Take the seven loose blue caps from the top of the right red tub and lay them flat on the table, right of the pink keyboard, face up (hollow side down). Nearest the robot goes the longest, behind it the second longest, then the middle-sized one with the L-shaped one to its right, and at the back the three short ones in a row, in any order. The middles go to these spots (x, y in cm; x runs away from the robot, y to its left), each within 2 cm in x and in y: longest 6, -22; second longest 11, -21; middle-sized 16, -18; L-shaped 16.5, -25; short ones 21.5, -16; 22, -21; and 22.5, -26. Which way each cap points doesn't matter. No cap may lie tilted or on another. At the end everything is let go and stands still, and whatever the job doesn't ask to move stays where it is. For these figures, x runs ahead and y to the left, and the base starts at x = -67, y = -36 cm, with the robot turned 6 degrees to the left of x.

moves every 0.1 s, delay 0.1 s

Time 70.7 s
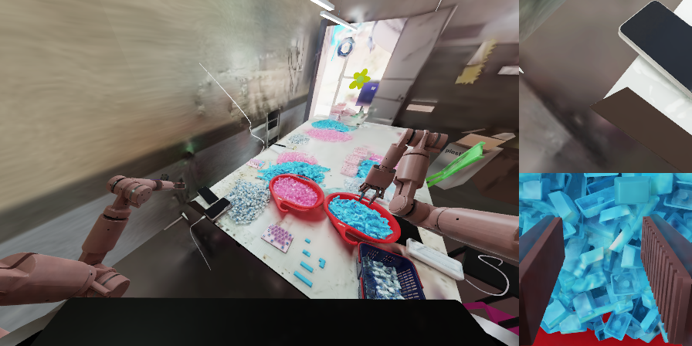C537 R630638374500600500586500449035e609587322 L389633395498569572600500502081e379618287 E500537

R510513502
R503512499
R500507498
hold
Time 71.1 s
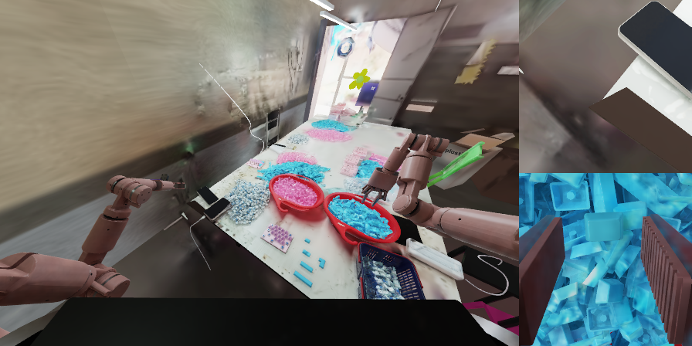C537 R635643375500600500586499449035e611587322 L389633395498569572600500502081e379618287 E500537

hold
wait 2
R499505499500498500500
R498509497
R498514495500497500500
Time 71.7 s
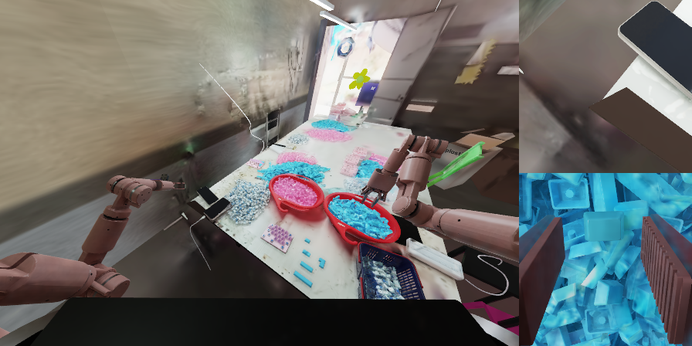C537 R634645374500600500587500450035e611588322 L389633395498569572600500502081e379618287 E500537

R498518496500496500500
R498517497
R499513498
R500509499
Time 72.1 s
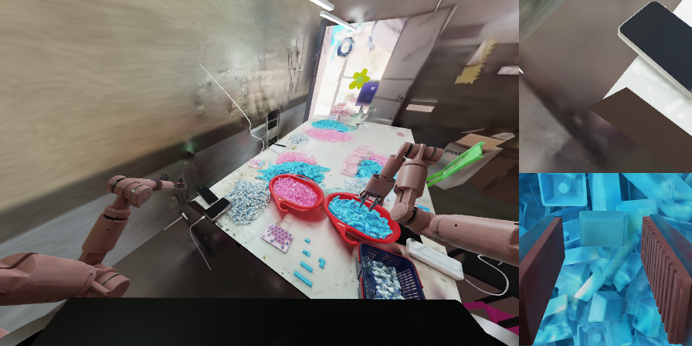C537 R634651373501600500588500453035e610593319 L389633395498569572600500502081e379618287 E500537

R500506499
R500503500500499500483
R500501500500499500483
R500500500500500500488
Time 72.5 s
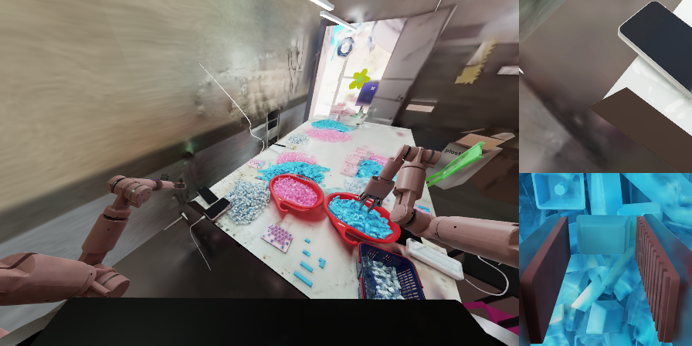C537 R634653373500600500589500454026e610594319 L389633395498569572600500502081e379618287 E500537

hold
hold
hold
R500500500500500500506
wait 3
R500492500
R499483500
R484477492
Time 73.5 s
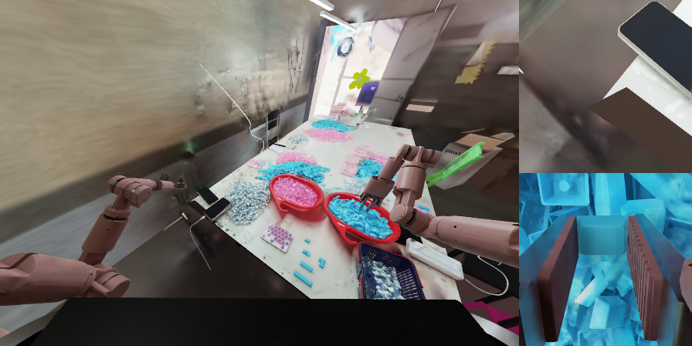C537 R633652373500600500589500454022e609594319 L389633395498569572600500502081e379618287 E500537

R470474483
R456484476500501500500
R448494471500503500500
R444499468500503500500
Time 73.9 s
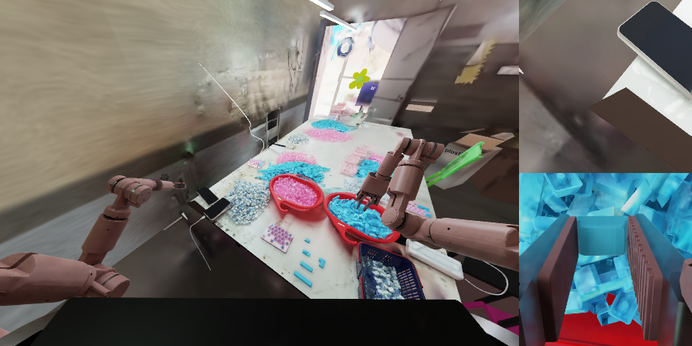C537 R619643365500600500588500452022e601597316 L389633395498569572600500502081e379618287 E500537

R443500469500502500500
R443501469500503500500
R444501468500503500500
R444502468500503500500e448505470
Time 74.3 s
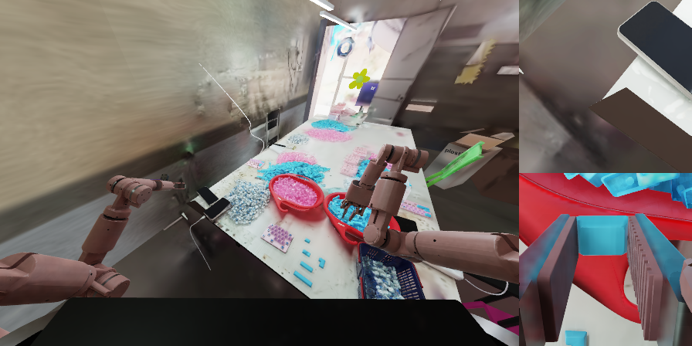C537 R595643351500600500585500448022e585604307 L389633395498569572600500502081e379618287 E500537

R443503468500503500500e444500466
R448516472500503501500
R456529476500503501500
R473539483
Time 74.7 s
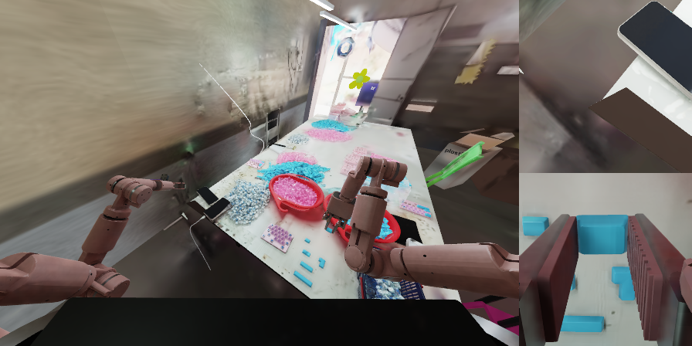C537 R573648339500600500582500443022e567606292 L389633395498569572600500502081e379618287 E500537

R486544490499501501500
R495541494
R498535497
R500528498e515513490
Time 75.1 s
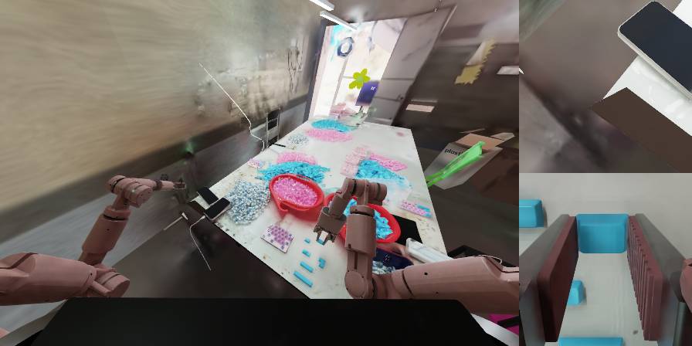C537 R568665336500600500581500442022e564611280 L389633395498569572600500502081e379618287 E500537

R500523498e517513493
R502517499
R500511499
R500505500500501500514
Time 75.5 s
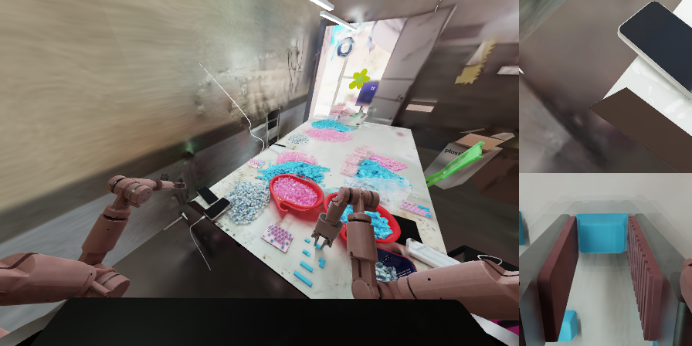C537 R568673335500600500581500442022e568615277 L389633395498569572600500502081e379618287 E500537

R500501500500501500514e509504501
R500500500500500500510e509504501
hold
hold
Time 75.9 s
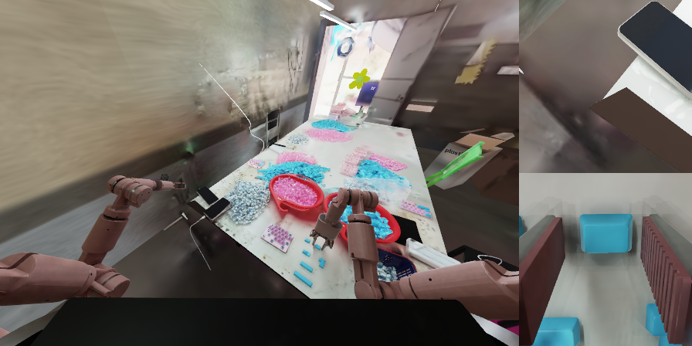C537 R567674336499600500581501441035e570616277 L389633395498569572600500502081e379618287 E500537

hold
R500491500
R500483500
R500466501
R500452501
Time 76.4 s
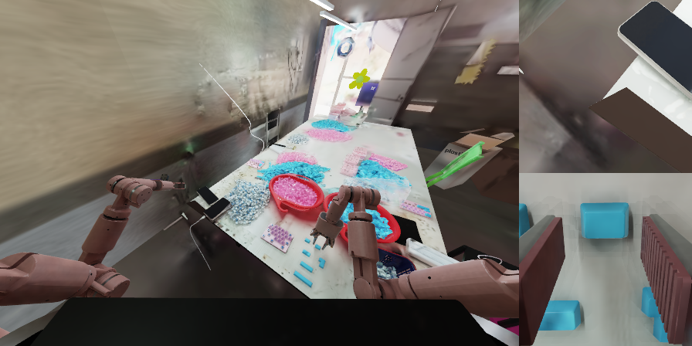C537 R567669335499600499581500441035e569614280 L389633395498569572600500502081e379618287 E500537

R506443505
R513439507
R533452513
R549466518
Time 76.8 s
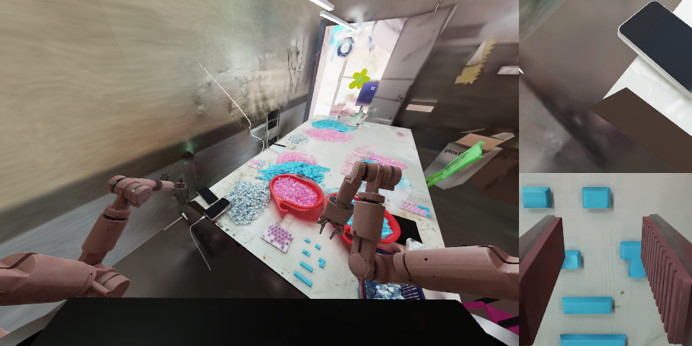C537 R572646336499600499581500442035e571608293 L389633395498569572600500502081e379618287 E500537

R559481519501500499500e527489531
R563492520e525491524
R561496518
R562496519
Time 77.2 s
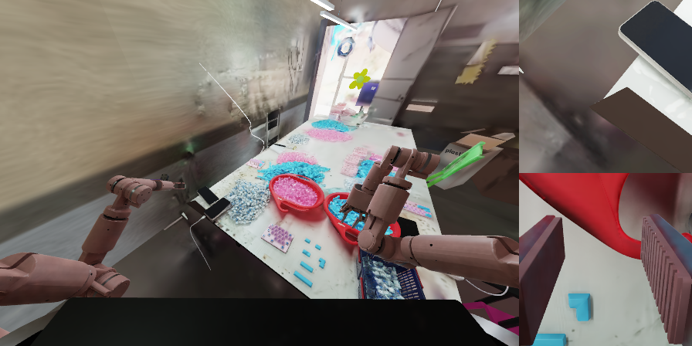C537 R596639344500600499582500442035e584604306 L389633395498569572600500502081e379618287 E500537

R563496519500500500500
R563495518e530483520
R557497516e523483517
R548499514500500500500
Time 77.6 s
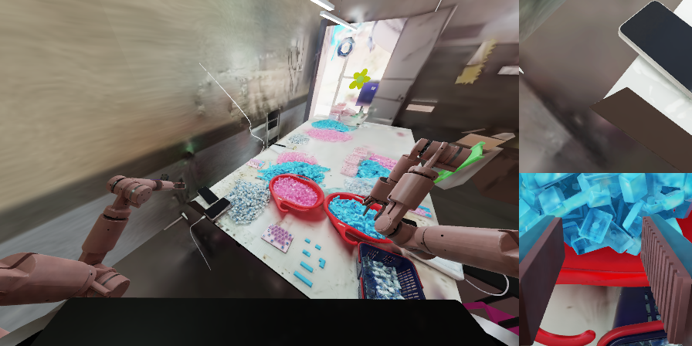C537 R623638352500600500582500443035e599600314 L389633395498569572600500502081e379618287 E500537

R537506510
R528512506
R513514501
R503512498
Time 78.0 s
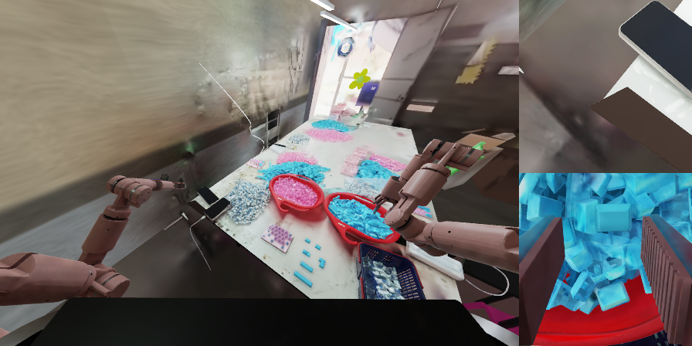C537 R637641356500600500582499443035e606597317 L389633395498569572600500502081e379618287 E500537

R499506498
hold
hold
hold
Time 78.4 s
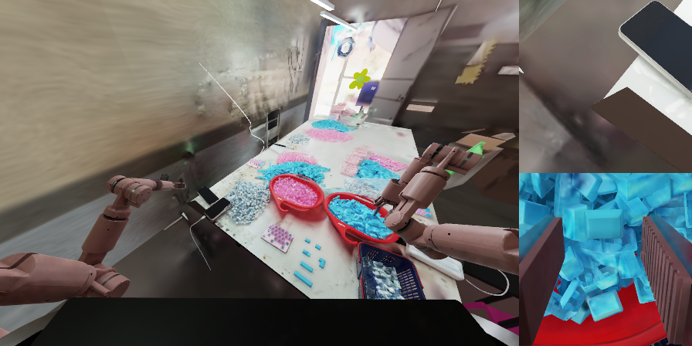C537 R638643355500600499582499443035e606599315 L389633395498569572600500502081e379618287 E500537

R499505499
R499510498500499500500
R499514497
R499517497500499500500
R498516497
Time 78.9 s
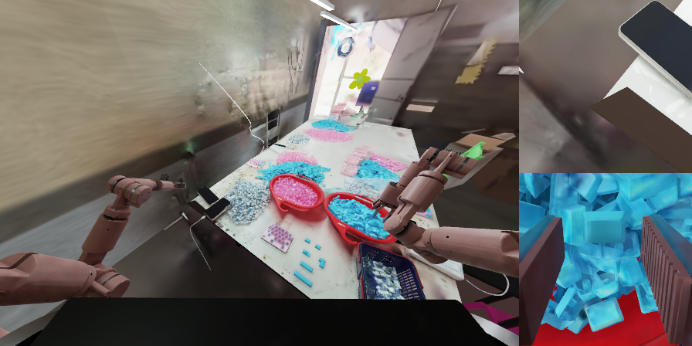C537 R637648354500600500583499444035e606601314 L389633395498569572600500502081e379618287 E500537

R499513498
R500509499
R500506500e507506494
R500503500500500500483e507505495
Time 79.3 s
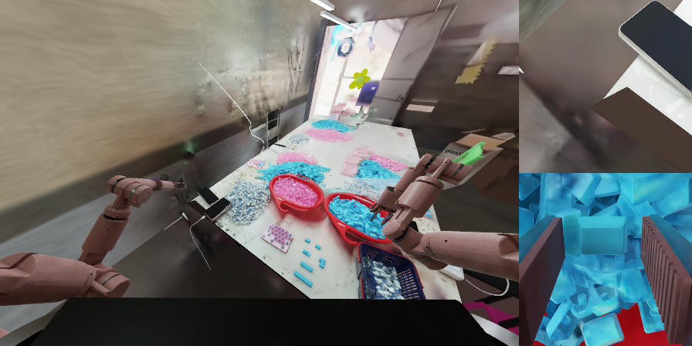C537 R637653354500600500583500445035e605604312 L389633395498569572600500502081e379618287 E500537

R502501499500499500483
R500500500500500500488
hold
hold
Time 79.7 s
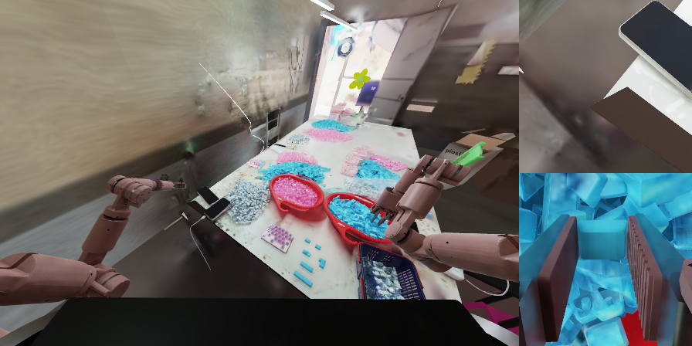C537 R637653354500600500583500445022e606605311 L389633395498569572600500502081e379618287 E500537

hold
R500500500500500500506
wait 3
R500491500
R499483499
R483477493501495500500
R466474486500490500500
R451484480500481500500
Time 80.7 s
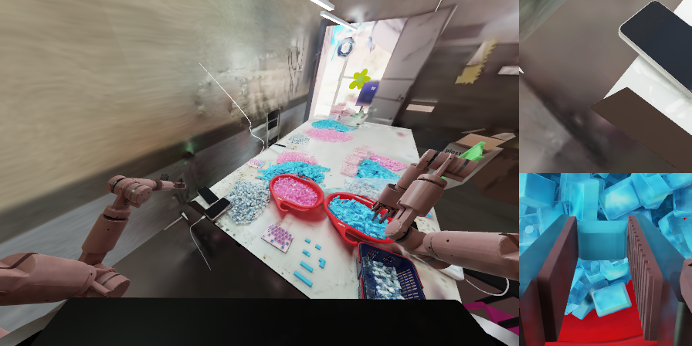C537 R632646351500600500586500449022e605604311 L389633395498569572600500502081e379618287 E500537

R443494477501473500500
R440500475500467500500
R440500474500462499500e455509480
R440501474500460500500e439503477
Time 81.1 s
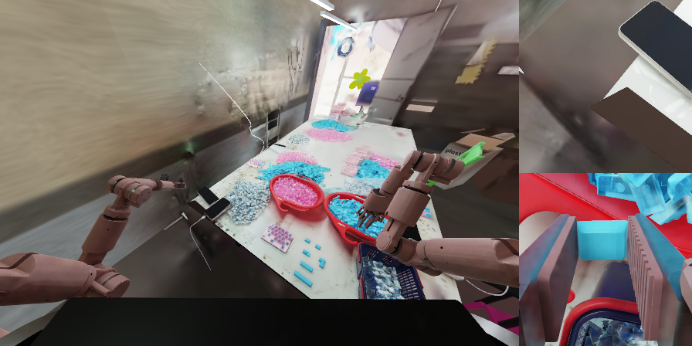C537 R608643341500600500600500490022e595609304 L389633395498569572600500502081e379618287 E500537

R436501475500459501500
R443514477500460501500
R450527478500461500500e468512456
R469538485500465500500e478513456
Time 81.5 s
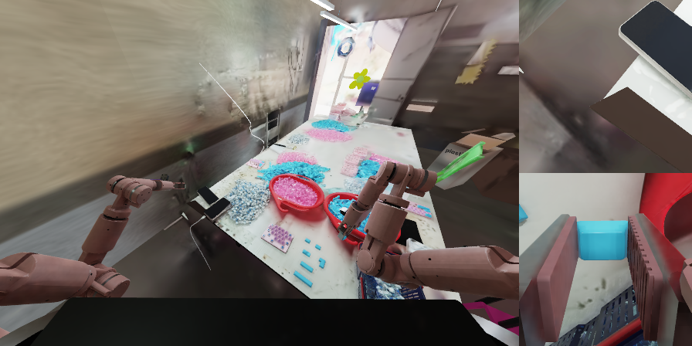C537 R583647331500600500587500550022e577612292 L389633395498569572600500502081e379618287 E500537

R482544491499470501500
R493542494499480500500
R498538496499487500500
R500531497499494500500
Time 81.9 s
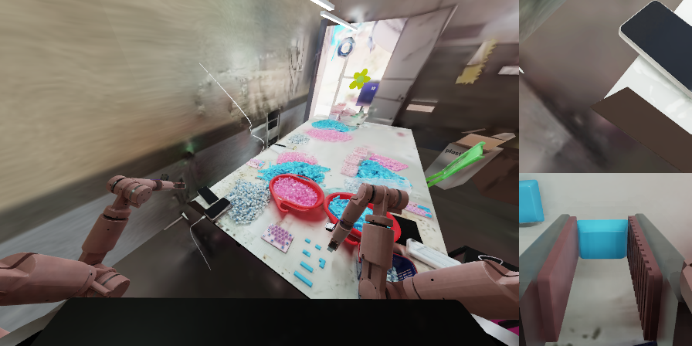C537 R577664328500600500562500579022e574618277 L389633395498569572600500502081e379618287 E500537

R501524498
R500516499
R500511499
R500505499500500500514
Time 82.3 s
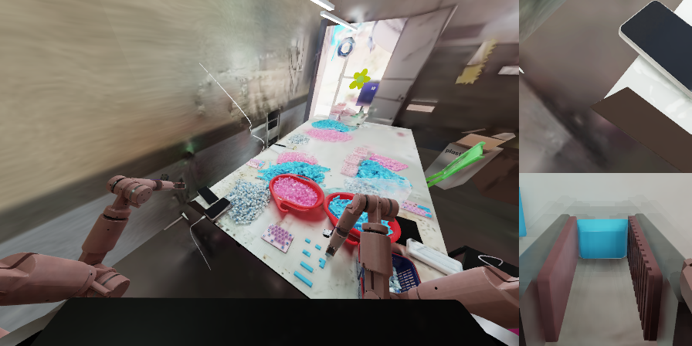C537 R577673328500600500559500581022e575620272 L389633395498569572600500502081e379618287 E500537

R500502499500500500511
R500500500500500500508
R500500500
hold
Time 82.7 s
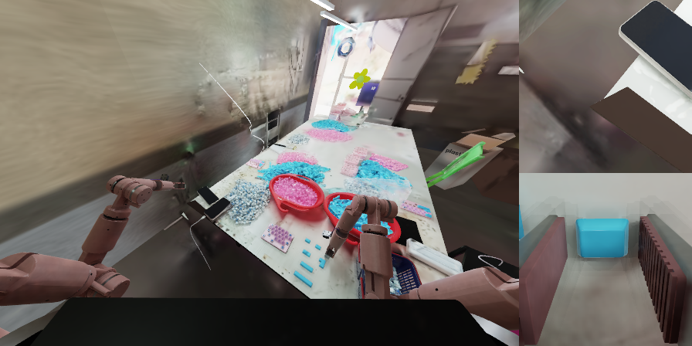C537 R577674328500600500559500581033e575620272 L389633395498569572600500502081e379618287 E500537

hold
R500491500
R500483500
R495467501502499502500
R490453500503499504500
R477449499505500506540
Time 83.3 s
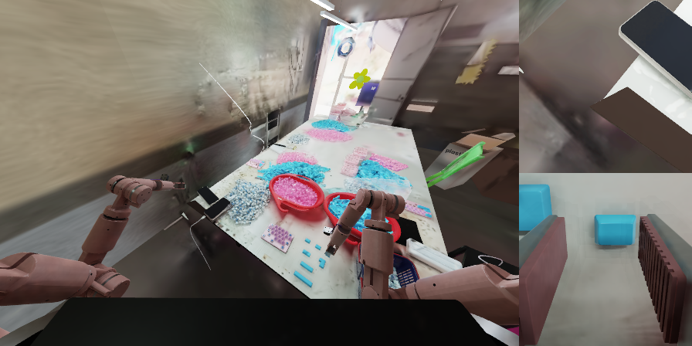C537 R574664327497600501558501581033e573618275 L389633395498569572600500502081e379618287 E500537

R465449497507501508540
R461457496508500510536
R461465496508500510518
R467473495507500509507
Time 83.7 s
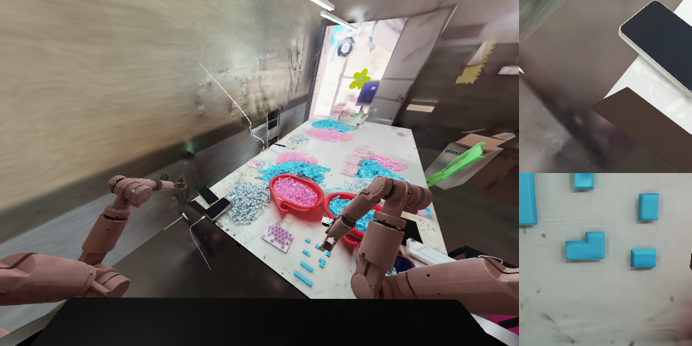C537 R561645326486598511559500581076e567613280 L389633395498569572600500502081e379618287 E500537

R473478496506499509500
R482485497504500506500
R489491498502500502500
R494496499
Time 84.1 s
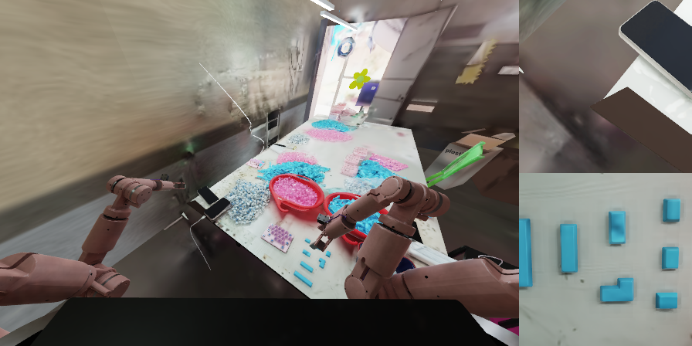C537 R551636324476595518559500581080e562611277 L389633395498569572600500502081e379618287 E500537

R498499500
hold
hold
hold
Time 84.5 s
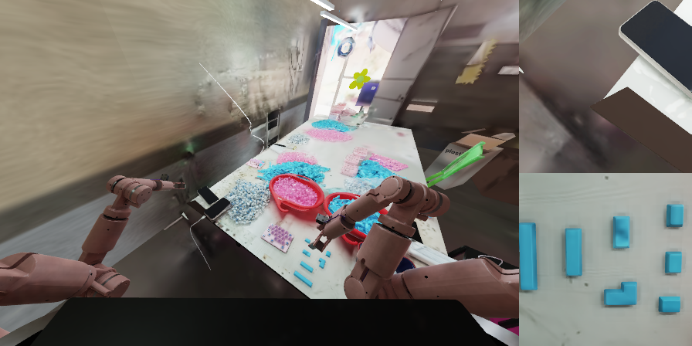C537 R550636324475595518558499581080e561610277 L389633395498569572600500502081e379618287 E500537

hold
hold
hold
hold
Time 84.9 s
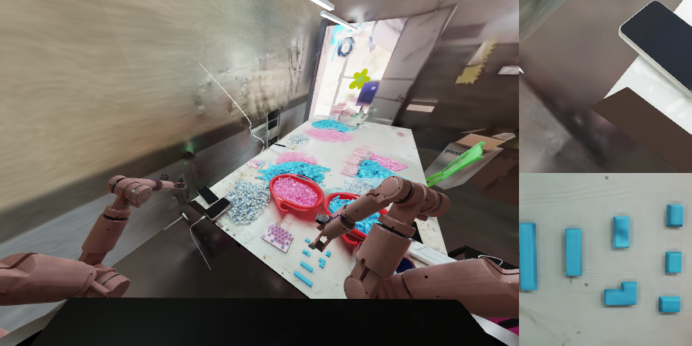C537 R550636324475595518558499581080e561610277 L389633395498569572600500502081e379618287 E500537

hold
hold
hold
hold
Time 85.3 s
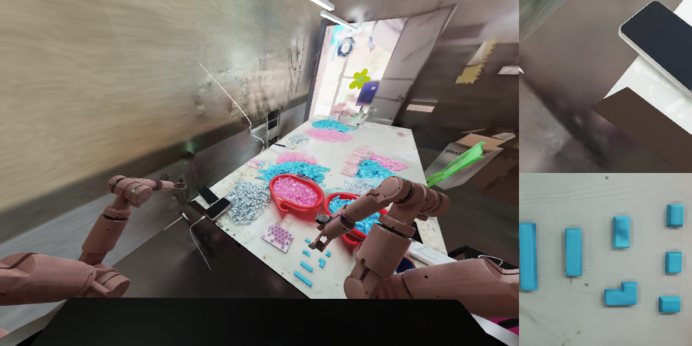C537 R550636324475595518558500581080e561610277 L389633395498569572600500502081e379618287 E500537

hold
hold
hold
hold
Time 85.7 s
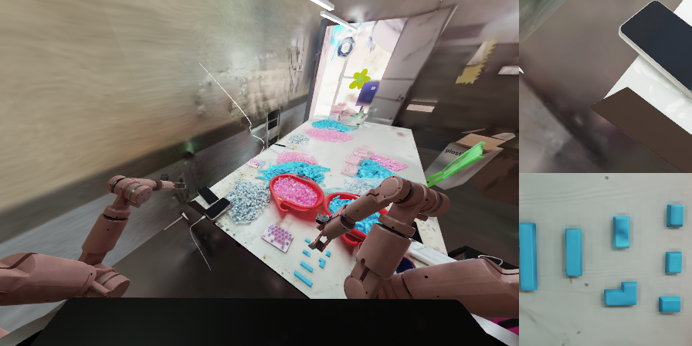C537 R550636324475595518558500581080e561610277 L389633395498569572600500502081e379618287 E500537

done
